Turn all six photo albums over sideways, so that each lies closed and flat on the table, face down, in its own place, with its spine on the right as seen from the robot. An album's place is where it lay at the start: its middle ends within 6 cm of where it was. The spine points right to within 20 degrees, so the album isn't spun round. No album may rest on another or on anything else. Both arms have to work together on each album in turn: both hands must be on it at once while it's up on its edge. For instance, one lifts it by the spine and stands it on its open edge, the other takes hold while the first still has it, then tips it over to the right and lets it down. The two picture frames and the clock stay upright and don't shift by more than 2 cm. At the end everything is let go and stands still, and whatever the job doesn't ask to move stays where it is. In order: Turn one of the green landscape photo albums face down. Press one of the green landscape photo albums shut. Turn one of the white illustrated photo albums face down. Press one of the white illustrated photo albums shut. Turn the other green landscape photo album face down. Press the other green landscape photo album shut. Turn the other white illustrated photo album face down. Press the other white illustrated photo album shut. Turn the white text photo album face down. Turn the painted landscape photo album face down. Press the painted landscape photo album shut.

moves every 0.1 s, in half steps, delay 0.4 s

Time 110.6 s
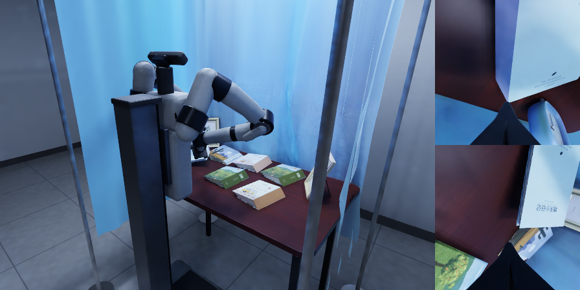C520 R475631570498572570476432569000e540564494 L453634630489598483490482402000e420529581

R509504498 L492498512
R503500500 L495498510
R503500500 L498498510
L496496511
L498496510
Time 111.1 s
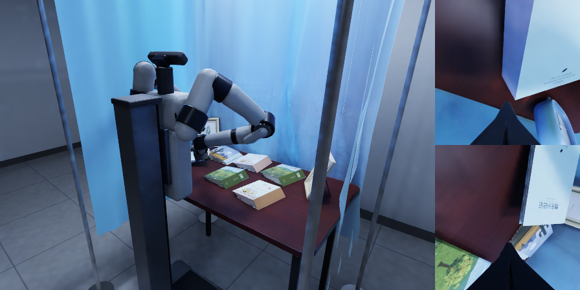C520 R477632568497569572478429567000e541566491 L451635632489598485490484402000e420530582

R504500502 L498496510
R504500502 L496496508
L496496508
L498496510
L496496511
L496496511
L498496510
L498496510
L498496510
L498496510
L496496508
L496496508
L498496510
L496496511
L496496511
L498496510
L498496510
L496496508
L496496508
L496496508
L498496510
L496496508
L498498507
L498498507
L500498506
L500498506
L498528507
L498558507
L493552501
L505554490
L510558497
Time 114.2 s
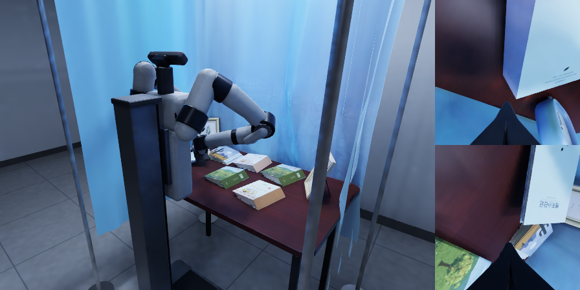C520 R477632568497569573478429567000e541566490 L450635633489598486490485402000e420531582

L509544498
L499524480
L501502476
L494494458
L474498444
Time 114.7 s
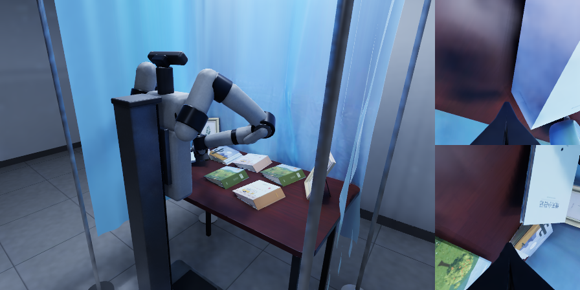C520 R477632568497569573478429567000e541566490 L448649633489598486491485401000e421538584

L464498439
L470496436
L482498460
L491496468
L493496464
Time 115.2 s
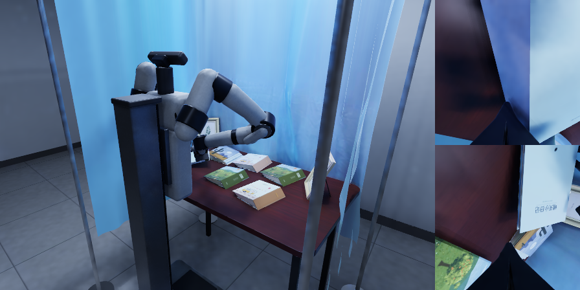C520 R477632568497569573478429567000e541566490 L447651623490599487488486402000e418537583

L491498455
L493498477
L493496482
L492498478
L492498475
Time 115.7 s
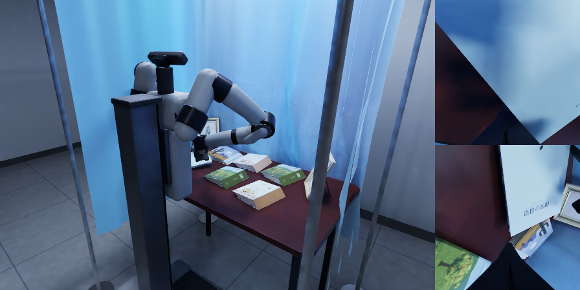C520 R477632568497569573478429567000e541566490 L444651611490599487489486402000e412533582

L493500480
L495500481
L495500481
L495500481
L495500481
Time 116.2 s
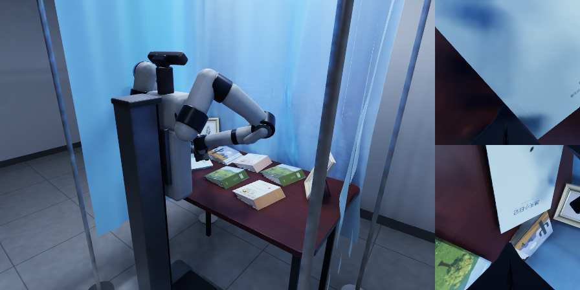C520 R477632568497569573478429567000e541566490 L443651607490599487489486402000e410532581

L494500487
L496500493
L496498495
L497498497
L497498497
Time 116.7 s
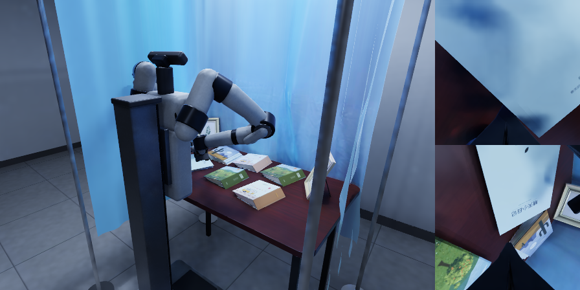C520 R477632568497569573478429567000e541566490 L443651603490599488489486402000e409531580

L497500497
L497500497
L497498497
hold
L496500498
hold
hold
L496500498
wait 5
R500502503502496499500 L499470508
R498506507500494500500 L497440515
R501508507500496500500 L499434524
R502508509500494500500 L512440524495504497500
R499512508500492500500 L520444517483510496500
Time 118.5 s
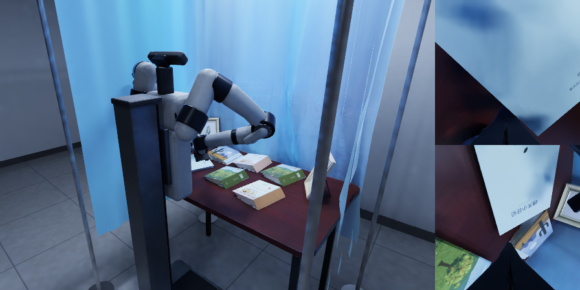C520 R477632568497569573478429567000e541566490 L442650602489599487489486402000e408530580

R502508506 L516464516490506498500
R501508504498496501500 L523484525490508495500
R497510505498492501500 L535498520478514490500
R504508505 L528500518485510494500
R504508505500498500500 L526500512486510496500
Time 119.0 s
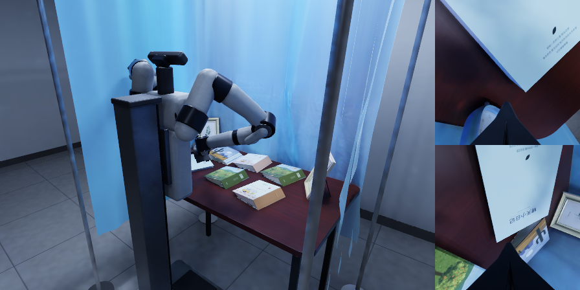C520 R476634570493568573473428564000e542566490 L443636605491597479488478403000e406523576

R500506506500496500500 L531502508482512494500
R501508507498496501500 L527500516486512493500
R498504504 L518502509492508496500
R503504503500498500500 L515502506492506496500
R500506500 L516500507492508496500
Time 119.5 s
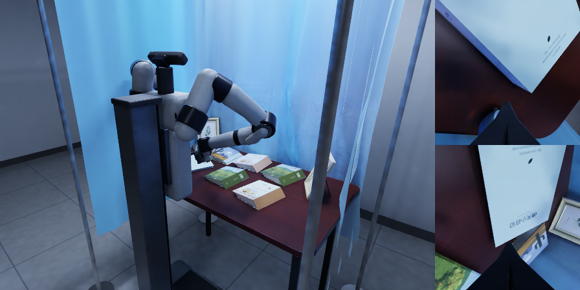C520 R476636571489568573470428563000e542566490 L448635609494594466479466408000e409524578

R501506502500498500500 L518500509493508495500
R500504503 L518500506495506497500
R500504503498498501500 L515502506493506498500
L514502507493508498500
R500502503500498500500 L514500507495506497500
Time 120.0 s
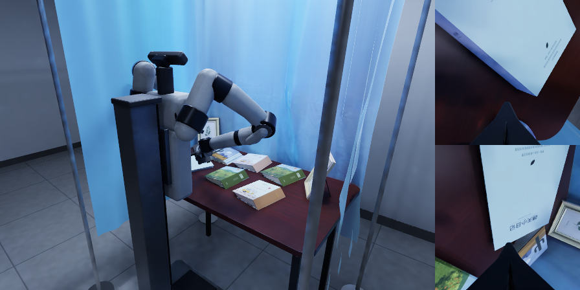C520 R476637572487568572468428562000e542566490 L452634611496591459473459413000e412527580

L511500504496504498500
L508500504
L507502502
L507500502
L505500503
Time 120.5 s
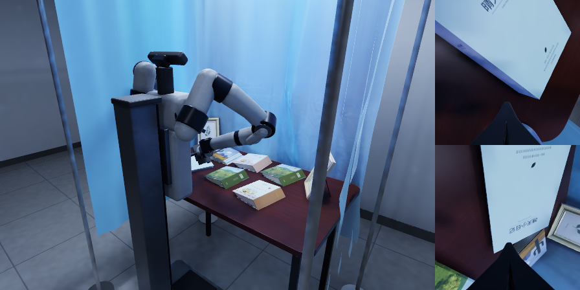C520 R476638572486568572467428561000e542566490 L454634612497589454469455416000e414529581

L505500503
L505500503
L505500503
L505500503
L503498500
L502500499
L501500502
hold
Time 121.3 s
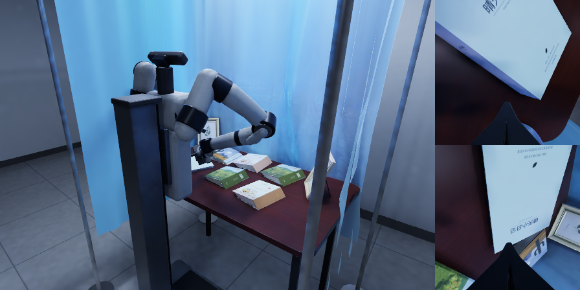C520 R476638572486568572467428562000e542566490 L454635612497589454469455416000e415530581

R498530510 L504526499
R496558519 L510552497
R490552516 L506552492500502500500
R485540513 L505548493
R489544517 L504548502
R493542514 L507540505
R490530506 L502534496
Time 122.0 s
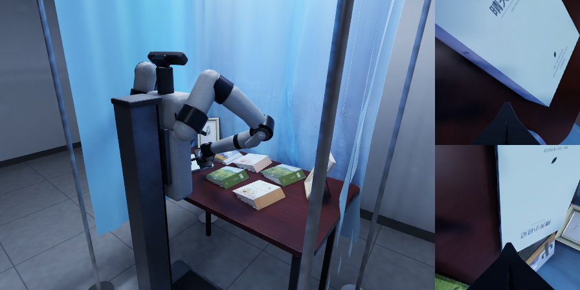C520 R477646574487569571467429562000e540570491 L455640612496588453468454417000e417534583

R484508519 L513520481
R482498528 L523512468
R486494520 L520502468497502500500
R489496509 L512494477
R494494502 L513474476494504502500
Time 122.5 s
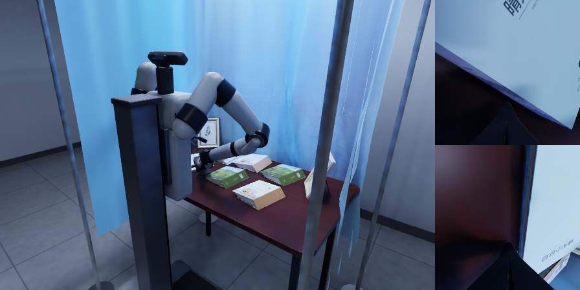C520 R476656577486569571468429563000e537577493 L456650611496588453468454417000e420540584

R496494501 L514460470491504505500
R499494498 L522446464490506506500
R502496493 L524444457490506506500
R500496494 L527444451490506506500
R500494497 L527446448488506507500
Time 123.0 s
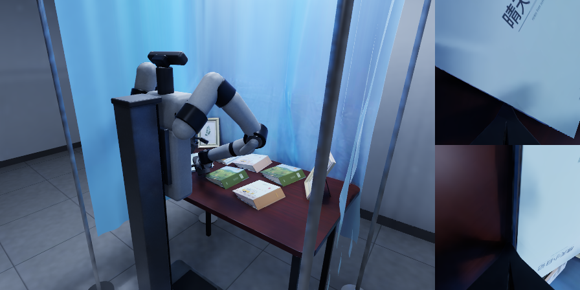C520 R475656579486569571467429562000e535578495 L458648609493589455468456416000e420538584

R499494496 L529450441488508507500
R499496496 L531456437488508507500
R499494498 L533462430486508509500
R499494498 L532466426486508509500
R499496496 L534472419486508509500
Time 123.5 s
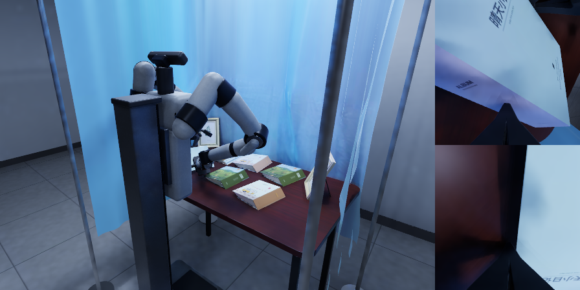C520 R475656578486569571468429562000e536578494 L462634603486587452469450419000e421529581

R500494494 L533478418486508509500
R500494494 L526488426487506506500
R500496497 L520498436488506505500
R504472481495500497500 L508506459491504505500
R511450460489500491500 L501508473494504502500
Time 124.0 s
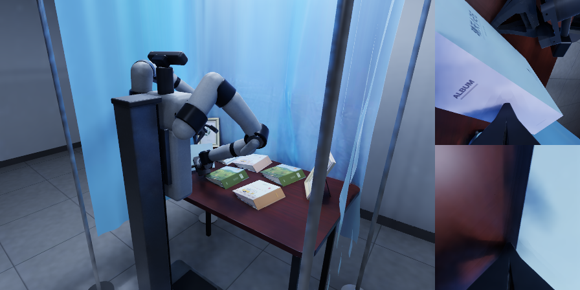C520 R475656577486569571468429562000e536578494 L469623592478583449469444423000e425523579

R516436457488500489500 L497506487
R522464473492502491500 L496502495
R516464476487502488514 L497500497
R505450469481502484511 L497500497
R495430473483500486509 L497500497
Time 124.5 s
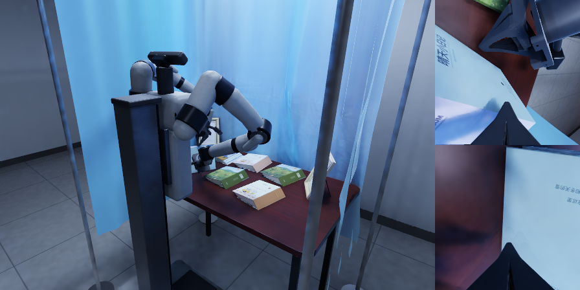C520 R475651573486571569466431564000e538573493 L473622583474579445468439427000e429523578

R490432488482502481520 L497500497
R479434494478502480520 L497500497
R467442499483500486511 L497502497
R470440502484500484522
R471438496479502481521
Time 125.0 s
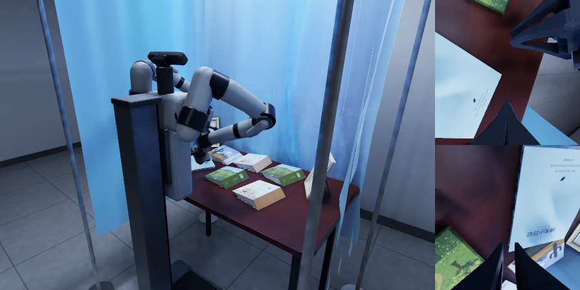C520 R477637565496582557459447574015e541557494 L473622582474579445468439428000e429523578

R469440500484500484511
R464444501481500484520
R470450499476504481519
R470450507484502484510
R479482515490502488512
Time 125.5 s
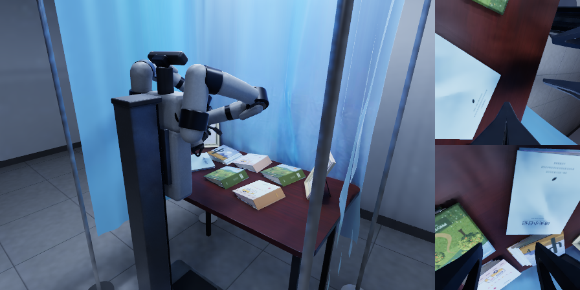C520 R471623564510591541454468583050e535544507 L473622582474579444469438428000e429523578

R486504520489504491511
R485506526491502492506
R480502520493500495500
R483504511493500495500
R488502507495500497500e474486516
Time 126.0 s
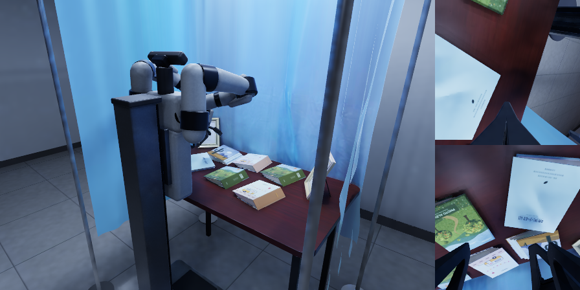C520 R464614566522594527453486587076e525536517 L473622582474579444469438428000e429523578

R491502508e476482512
R492498512499500496500
R492498512
R489498509497498497500
R494502505
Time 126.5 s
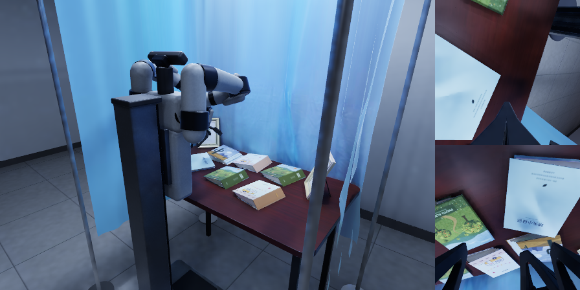C520 R461615570526594520454494588079e519536522 L473622582474579444469438428000e429523578

R495500504
hold
R497498497e491490502
Re491490502
R498498501
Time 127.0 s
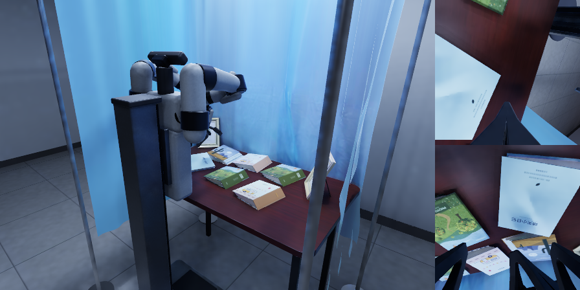C520 R460615573528594520453495588079e516534524 L473622582474579444469438428000e429523578

hold
hold
hold
hold
R498458501501500502494 L501472504
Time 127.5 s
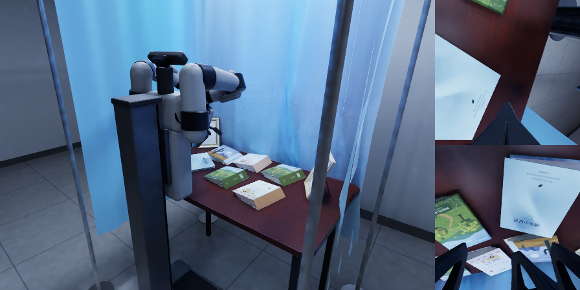C520 R460615572528594519453496588079e515533524 L473622582474579444469438428000e428522578

R499420498505500503494 L504446507
R513450497515500508475 L499454527502500496500
R530508493519502513479 L489476546506498492500
R536534496521504516468 L480510554505496490500
R530528501524502519479 L477528559506498492500
R527534498527502519471 L474540556506498492500
R534544497528504521483e547548460 L474540553507498489500
R533554499527504522488 L474538556507498489500
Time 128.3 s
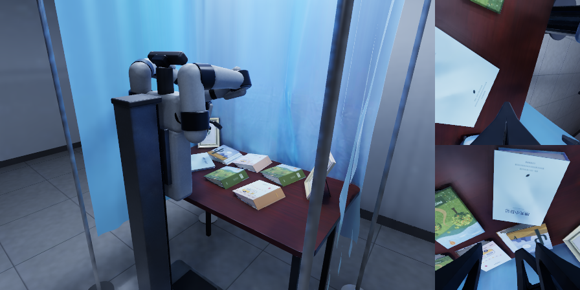C520 R461608573521593530453483587045e521531519 L473616586476580445466440427000e426519577

R533560499527506522500 L474538559506498492500
R531564497525506521494 L479536552506498492500
R531560497523506518500 L483530545506498492500
R526548497517504514500 L485522538505498493500
R512528495508502509500 L491510526
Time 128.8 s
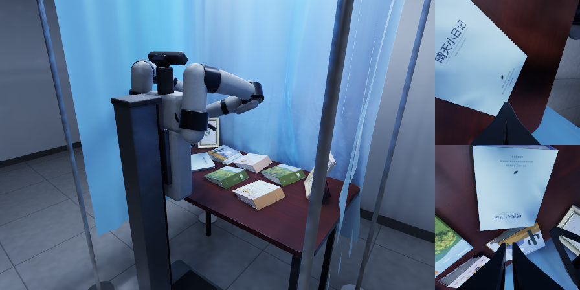C520 R468619573505585553458454578004e532542510 L466625599483584449462447425000e422524579

R509522498508502506500 L492508522
R507524499511502507500 L495510522505500496500
R513532494505502506500 L492512522
R510526494504502505500 L494508518
R509516498507502505500 L494506521503500497500
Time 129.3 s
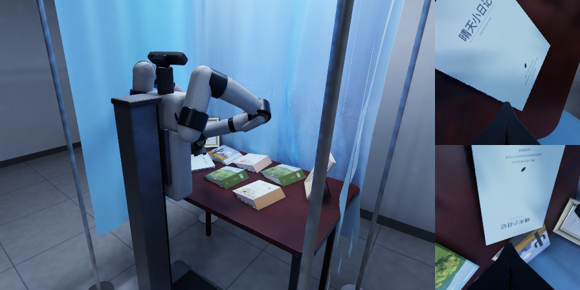C520 R473630572497577564467438572000e538556501 L463631606488586451460450423000e421529581

R506512498505502503500 L496504517
R507514496503500503500 L496504514
R504512499504500502500 L494504515
R507512499504502502500 L497502515503498497500
R506510498 L497502515
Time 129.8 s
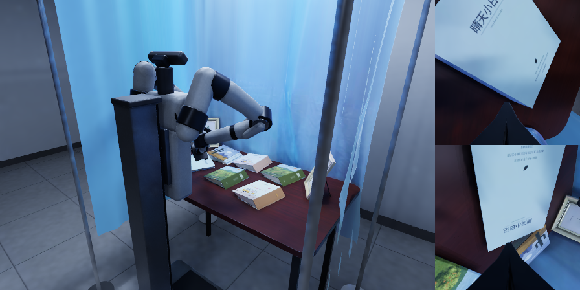C520 R475635573494571570472431567000e539562497 L462634609490587452459452422000e421531582

R506508498503502503500 L496502514
R504504499 L496500511
R503504497 L498498510
L498498510
L498498510
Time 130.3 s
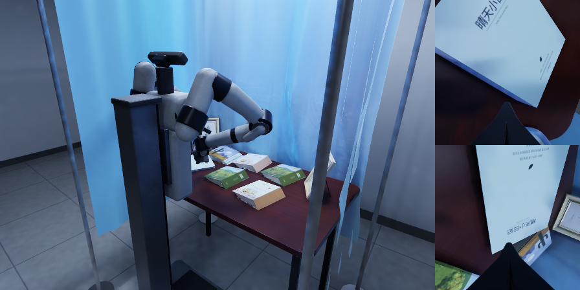C520 R476637573493569572473429565000e539565496 L462635611491588452459453422000e420532582

L498498510
L498498507
hold
hold
hold
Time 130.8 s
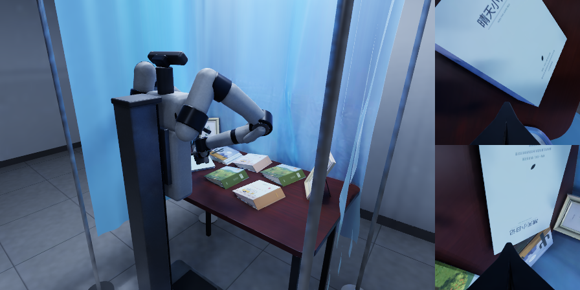C520 R476638572493569572474429565000e540566495 L461635611491588453459454421000e420532582

R500512506488498495500 L500514503
R499524508474496488500 L500530503
R498528513469498485500 L497542500
R493524516471498488500 L500542497
R493528511468498487500 L509540498
R496528511468500487500 L507540499
